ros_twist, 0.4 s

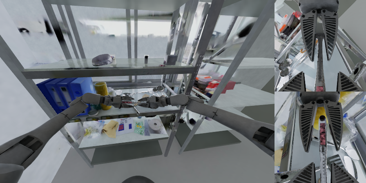R 590 -4 113, 44 79 -42, 73 -4 68, 28. L 593 58 112, 35 -85 -39, -69 4 -72, 57. Base. Camera 51 22 541, 87 -1 -50, -1 -100 1

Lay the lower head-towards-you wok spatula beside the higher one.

right_twist: {linear: {x: -0.001, y: 0.000, z: -0.002}, angular: {x: 0.00, y: 0.00, z: 0.00}}
right_gripper: {position: 0.000}
left_twist: {linear: {x: 0.003, y: -0.002, z: 0.003}, angular: {x: -0.01, y: 0.01, z: 0.00}}
left_gripper: {position: 0.000}
cmd_vel: {linear: {x: 0.000, y: 0.000}, angular: {z: 0.000}}
